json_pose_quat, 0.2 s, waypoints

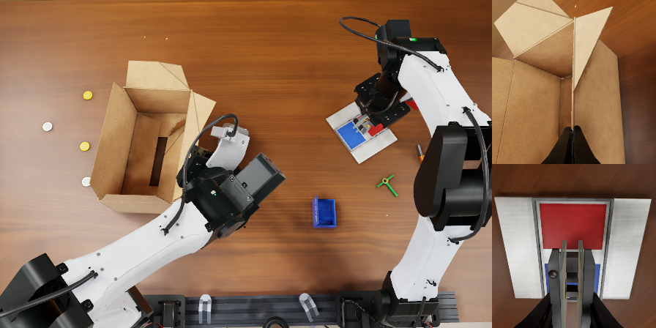R 397 -249 73, -1 0 -100, -86 -51 1, 22. L 288 117 175, 75 36 -55, -9 -77 -63, 3. Camera 32 32 908, 30 -1 -95, -2 -100 0
{"right": {"position": [0.397, -0.249, 0.073], "rotation": [0.003, 0.870, -0.494, -0.004], "gripper": 0.022}, "left": {"position": [0.288, 0.117, 0.175], "rotation": [0.287, -0.863, 0.176, -0.377], "gripper": 0.003}}

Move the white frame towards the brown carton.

{"right": {"position": [0.393, -0.235, 0.108], "rotation": [-0.002, 0.888, -0.459, 0.003], "gripper": 0.009}, "left": {"rotation": [0.288, -0.862, 0.176, -0.377], "gripper": 0.000}}
